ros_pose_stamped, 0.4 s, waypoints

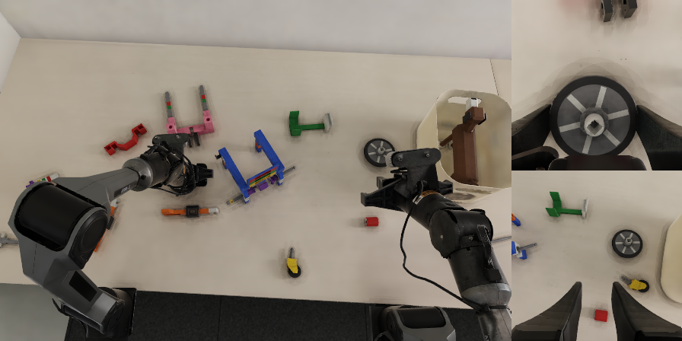R 260 -250 199, 60 13 -79, 21 -98 -1, 27. L 309 195 20, 24 3 -97, 8 -100 -1, 80. Camera -3 0 878, 37 2 -93, 6 -100 0
right_pose: {position: {x: 0.2604, y: -0.2498, z: 0.1988}, orientation: {x: -0.940, y: -0.097, z: -0.324, w: 0.037}}
right_gripper: {position: 0.0272}
left_pose: {position: {x: 0.3094, y: 0.1949, z: 0.0204}, orientation: {x: -0.992, y: -0.039, z: -0.121, w: 0.009}}
left_gripper: {position: 0.0797}

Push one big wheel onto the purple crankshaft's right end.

right_pose: {position: {x: 0.2805, y: -0.2302, z: 0.2013}, orientation: {x: -0.926, y: -0.060, z: -0.367, w: 0.067}}
right_gripper: {position: 0.0261}
left_pose: {position: {x: 0.3184, y: 0.1820, z: 0.0914}, orientation: {x: -0.986, y: -0.058, z: -0.156, w: -0.020}}
left_gripper: {position: 0.0394}
